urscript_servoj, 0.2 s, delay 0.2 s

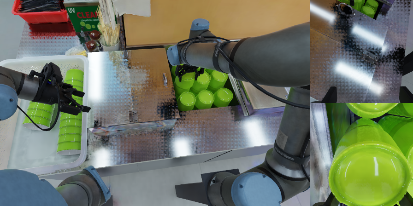R joints -76 -124 -100 -61 94 13, 561 -290 74, -25 -1 -97, 0 -100 1, 85. L joints -60 -81 -131 -81 53 100, 385 193 259, 2 -70 -72, -89 -34 31, 87. Camera 62 15 878, 42 -12 -90, -14 -99 6
servoj([-1.3268, -2.1704, -1.7441, -1.0579, 1.6460, 0.2329]) # right
rq_move(9) # right
servoj([-1.0389, -1.4222, -2.2785, -1.4212, 0.9305, 1.7434]) # left
rq_move(1) # left

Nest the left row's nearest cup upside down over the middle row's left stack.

servoj([-1.3292, -2.2222, -1.7314, -1.0198, 1.6453, 0.2299]) # right
rq_move(55) # right
rq_move(0) # left
